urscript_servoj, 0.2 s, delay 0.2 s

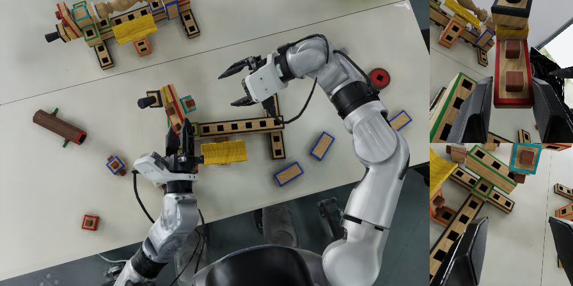R joints -97 -50 107 43 72 -36 66, 352 -45 166, 2 83 -56, 88 25 41, 50. L joints -10 29 -32 -42 -60 -3 46, 307 67 164, 98 -20 -7, -10 -72 68, 31. Camera 146 32 834, 16 -4 -99, -22 -98 0
servoj([-1.6963, -0.8756, 1.8611, 0.7564, 1.2514, -0.6364, 1.1597]) # right
rq_move(98) # right
servoj([-0.1739, 0.5135, -0.5584, -0.7294, -1.0540, -0.0529, 0.8073]) # left
rq_move(158) # left

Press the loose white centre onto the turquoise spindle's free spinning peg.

servoj([-1.7310, -1.0290, 1.9471, 0.7614, 0.9462, -0.8989, 1.0504]) # right
rq_move(99) # right
rq_move(255) # left
